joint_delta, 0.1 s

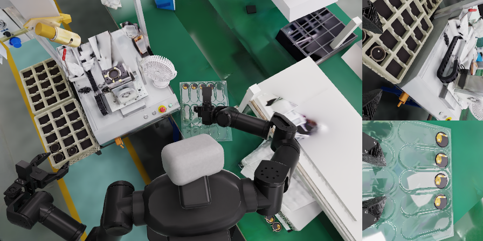R joints -52 -38 81 -94 -107 13 -62, 506 -135 15, 50 -5 -86, -11 -99 0, 54. L joints 21 23 67 -109 -4 28 -95, 268 556 215, 71 -40 -58, -49 -87 0, 92. Camera -22 29 1366, 33 -2 -95, -11 -99 -2

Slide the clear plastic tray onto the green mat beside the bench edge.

R532466507417511471466487
